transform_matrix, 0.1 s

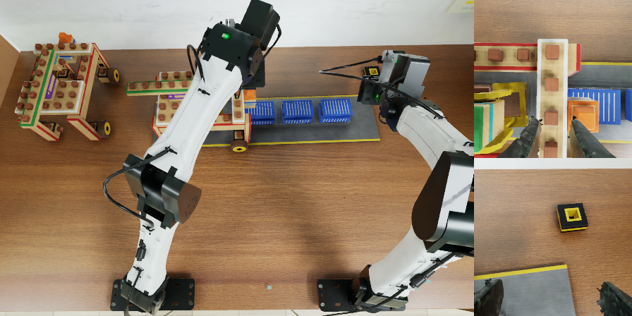R 529 -338 125, 74 -16 -65, -13 -99 9, 65. L 483 37 218, 47 3 -88, 3 -100 -2, 22. Camera 60 36 785, 36 1 -93, 0 -100 -1
right matrix: 0.657 -0.130 0.743 0.529 -0.014 -0.987 -0.160 -0.338 0.754 0.095 -0.650 0.125; gripper: 0.065
left matrix: 0.881 0.034 0.471 0.483 0.021 -0.999 0.032 0.037 0.472 -0.018 -0.881 0.218; gripper: 0.022

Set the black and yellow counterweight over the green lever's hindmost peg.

right matrix: 0.693 -0.012 0.721 0.562 0.024 -0.999 -0.040 -0.363 0.721 0.045 -0.692 0.095; gripper: 0.066
left matrix: 0.881 0.032 0.472 0.483 0.019 -0.999 0.031 0.037 0.473 -0.019 -0.881 0.218; gripper: 0.021
